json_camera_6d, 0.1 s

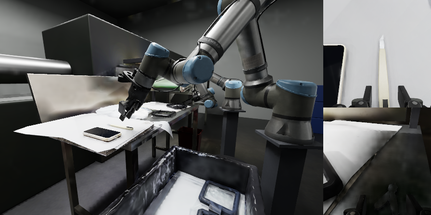R 224 -44 1448, -88 36 30, 25 -18 95, 55. L -158 41 607, -49 77 41, 47 -17 87, 37. Camera 238, 0 -98 -18
{"right": {"position": [0.224, -0.044, 1.448], "rotation": [-0.400, -0.914, -0.066, 0.250, -0.179, 0.952], "gripper": 0.055}, "left": {"position": [-0.158, 0.041, 0.607], "rotation": [-0.734, -0.619, 0.280, 0.470, -0.165, 0.867], "gripper": 0.037}}

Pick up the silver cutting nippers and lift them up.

{"right": {"position": [0.224, -0.044, 1.448], "rotation": [-0.400, -0.914, -0.065, 0.251, -0.177, 0.952], "gripper": 0.015}, "left": {"position": [-0.152, 0.014, 0.599], "rotation": [-0.731, -0.622, 0.280, 0.471, -0.163, 0.867], "gripper": 0.037}}
